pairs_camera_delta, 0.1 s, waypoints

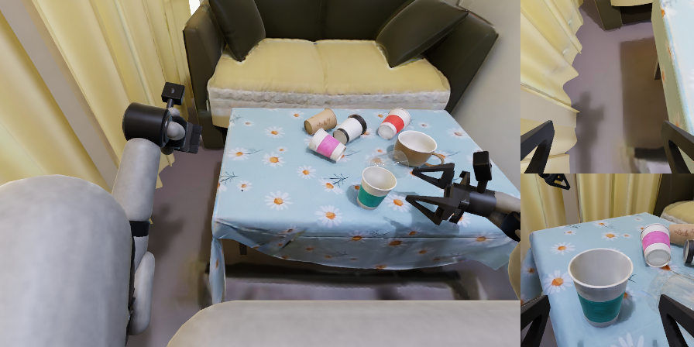R 348 27 578, -85 -26 45, 50 -63 59, 89. L -215 -95 654, -11 -7 99, 98 18 12, 89. Base. Camera 534, 0 -70 -71

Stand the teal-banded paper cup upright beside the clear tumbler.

R: position x=-1 y=+2 z=+0 rotation rx=+0.2 ry=+0.1 rz=-0.1 grip=+1 | L: position x=+0 y=+0 z=+0 rotation rx=-0.2 ry=+0.0 rz=-0.2 | base forward=+0 left=+0 turn_left=+0.0
